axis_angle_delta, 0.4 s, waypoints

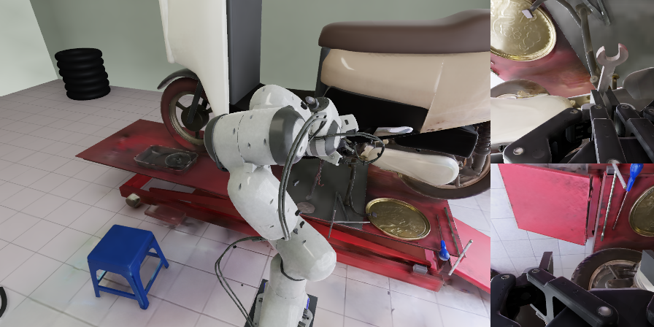R 348 -382 397, 49 1 -87, 0 100 2, 89. L 507 247 326, 56 -31 -77, 45 89 -3, 8. Camera -527 258 900, 78 31 -54, 37 -93 0

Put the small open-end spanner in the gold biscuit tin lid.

left position: 1.7 -13.4 -9.7; rotation: 0.59 0.66 0.46 6.3; gripper: 0.1
